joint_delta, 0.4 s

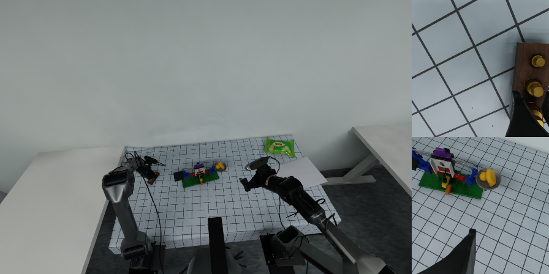R joints 27 51 -45 -1 46 2, 229 -187 325, 62 28 -73, 41 -91 1, 91. L joints 12 123 -73 -11 36 48, 408 360 40, 15 -8 -99, -47 -88 0, 23. Camera -113 7 984, 66 -1 -75, -5 -100 -3

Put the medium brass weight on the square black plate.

R500500500500500500501 L493499507498490500492
